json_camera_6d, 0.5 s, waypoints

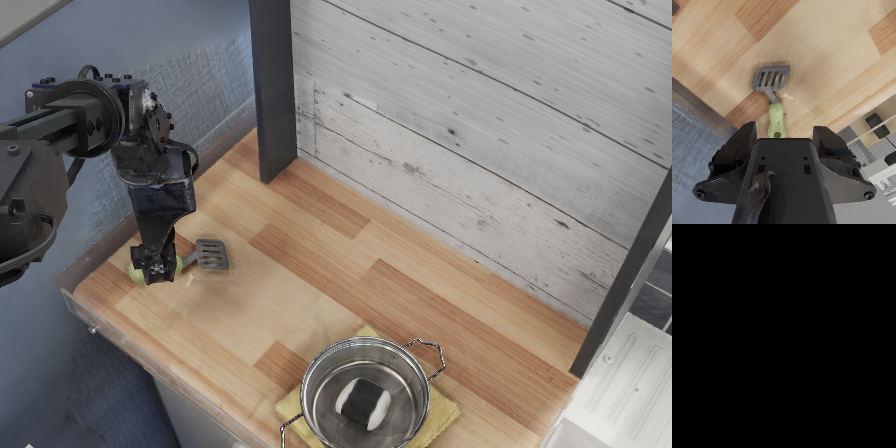R -149 16 681, -4 62 78, 20 77 -61, 54. Camera 610, 0 -60 -80
{"arm": {"position": [-0.149, 0.016, 0.681], "rotation": [0.979, -0.132, 0.154, 0.198, 0.770, -0.606], "gripper": 0.054}}

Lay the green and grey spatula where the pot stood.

{"arm": {"position": [-0.117, -0.012, 0.622], "rotation": [0.980, -0.140, 0.138, 0.195, 0.778, -0.597], "gripper": 0.056}}
